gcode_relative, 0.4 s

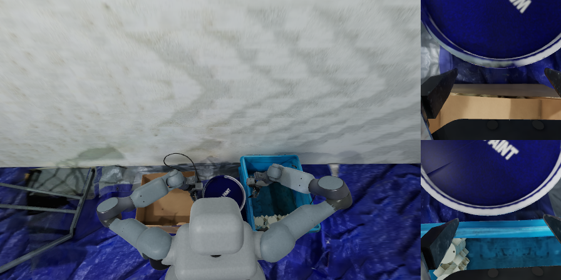R 383 -244 305, 1 43 -90, 100 -2 0, 101. L 378 67 303, 1 -45 -90, -100 -1 0, 101. Camera -111 18 1650, 56 -2 -83, -5 -100 -1

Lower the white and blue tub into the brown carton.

T1 G91 G1 X-2.3 Y1.3 Z-0.3 A0.1 B-0.2 C0.8 S101.4
T2 G91 G1 X-1.6 Y-1.2 Z0.5 A0.3 B0.1 C-0.6 S101.4
